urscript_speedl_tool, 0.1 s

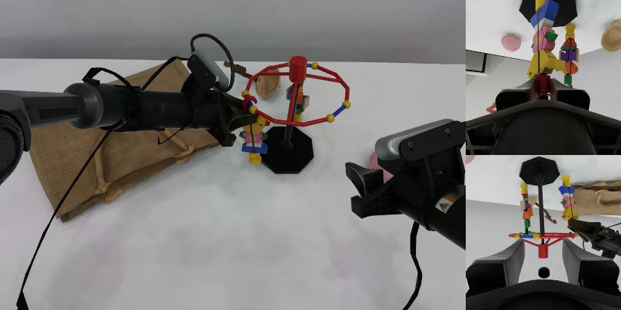R 176 451 270, -34 55 76, -92 -5 -38, 44. L 14 527 427, 84 45 32, -39 9 92, 17. Camera 698, -2 84 54, 100 2 0

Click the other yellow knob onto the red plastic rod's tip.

speedl(in_tool([0.000, 0.000, 0.000, 0.00, 0.00, 0.00]), a=5) # right
rq_move(140) # right
speedl(in_tool([0.024, 0.003, 0.014, -0.02, 0.07, 0.22]), a=5) # left
rq_move(255) # left
